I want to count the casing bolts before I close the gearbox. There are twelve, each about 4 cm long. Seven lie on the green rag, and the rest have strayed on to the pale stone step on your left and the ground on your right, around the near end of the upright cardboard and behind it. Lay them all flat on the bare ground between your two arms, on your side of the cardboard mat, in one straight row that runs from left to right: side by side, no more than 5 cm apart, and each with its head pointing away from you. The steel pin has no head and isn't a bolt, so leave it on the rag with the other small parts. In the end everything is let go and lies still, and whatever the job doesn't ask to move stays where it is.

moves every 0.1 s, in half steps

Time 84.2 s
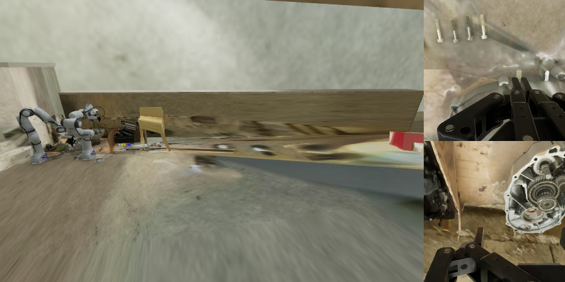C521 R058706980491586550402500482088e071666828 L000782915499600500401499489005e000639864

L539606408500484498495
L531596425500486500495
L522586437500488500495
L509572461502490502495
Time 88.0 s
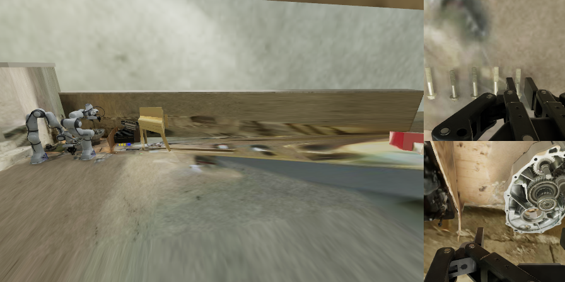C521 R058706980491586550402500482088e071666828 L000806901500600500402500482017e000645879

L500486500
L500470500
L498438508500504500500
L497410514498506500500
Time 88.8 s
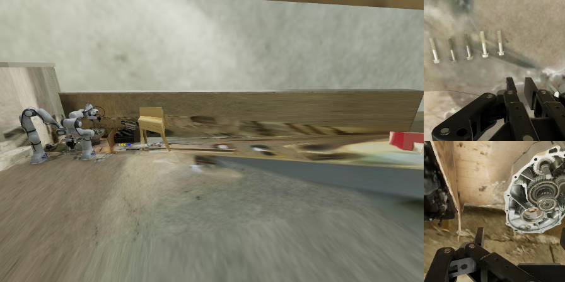C521 R058706980491586550402500482088e071666828 L000785913496600501400496496017e000639866

L440378603495552495500
L438390603493554494500
L430418609491556494500
L423440616493560496500
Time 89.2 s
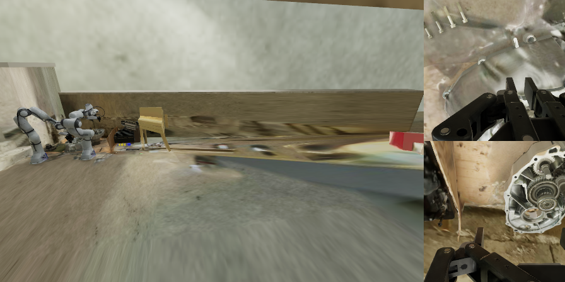C521 R058706980491586550402500482088e071666828 L000769929497600500403497522017e000638858

L415464624493562496500
L407482629494562499500
L403496630494562499500
L401506631496564499500
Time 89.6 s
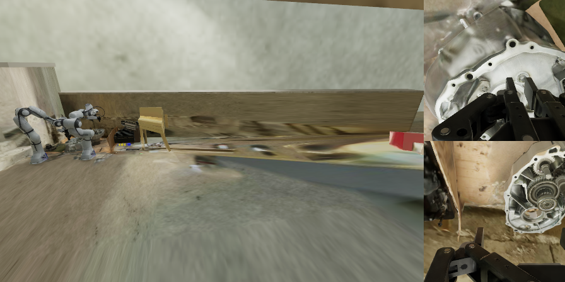C521 R058706980491586550402500482088e071666828 L000765946499600499413499549017e000638860

L397514631496564499500
L392520634496564501500
L388520633498564502500
L382520633498566502500
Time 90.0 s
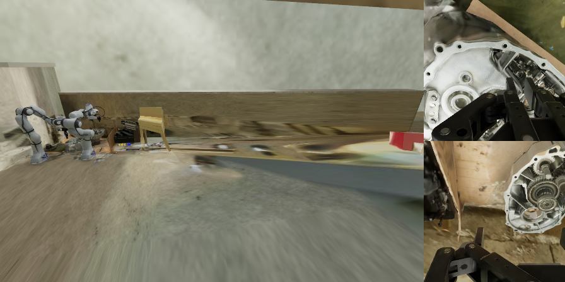C521 R058706980491586550402500482088e071666828 L000765962500600498432501573017e000638866

L378526630500568502500
L377534628500568500500
L382558625500570500500
L390578623500570498500
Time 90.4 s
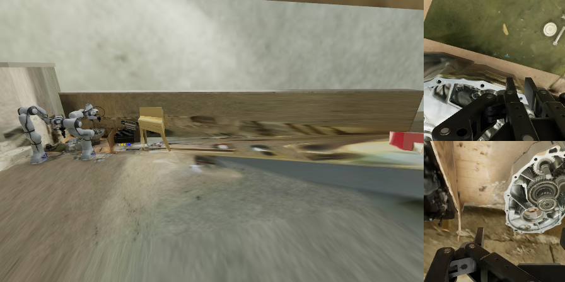C521 R058706980491586550402500482088e071666828 L000767976499600499460501592017e000640876

L407598612500564498500
L421610603500558498500
L439606589502546498500
L452600577502540498500
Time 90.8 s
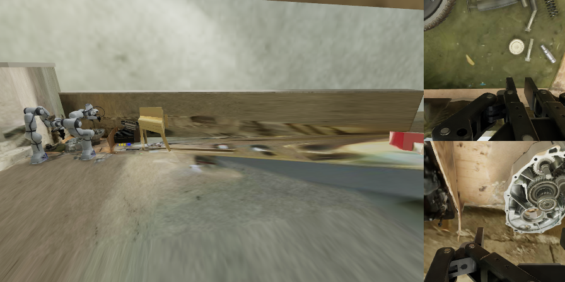C521 R058706980491586550402500482088e071666828 L000779986499600499486501599017e000644891

L469584563502528498500
L482570551502520498500
L493552541503514497500
L500540535503510497500
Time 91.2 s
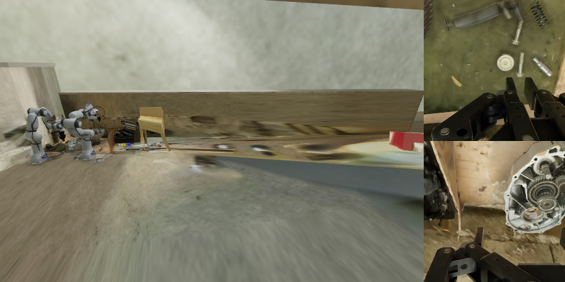C521 R058706980491586550402500482088e071666828 L000787990498600498494502600017e000648900

L503530531503508497500
L504524528503506497500
L504520528503504497500
L504520526503504497500
L504522526503504497500
